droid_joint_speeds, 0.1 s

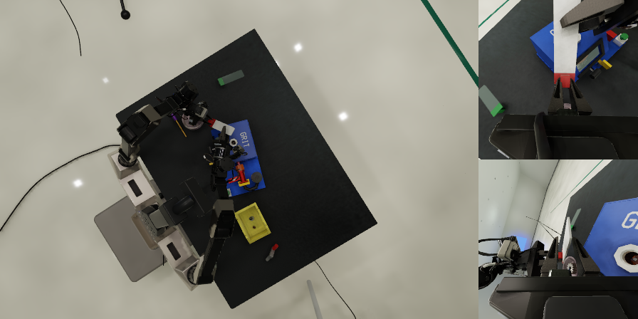R joints 56 126 -101 -36 -12 38, 436 178 186, 66 73 -15, 25 -41 -88, 29. L joints 11 85 -65 13 -57 52, 395 253 154, 40 -70 -59, -87 -50 1, 16. Camera 382 -31 1459, 3 5 -100, 85 -52 0

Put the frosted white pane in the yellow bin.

[0.00, -0.01, 0.04, -0.03, 0.00, 0.00, 0.72, 0.00, 0.00, 0.00, 0.00, 0.00, 0.00, 1.00]
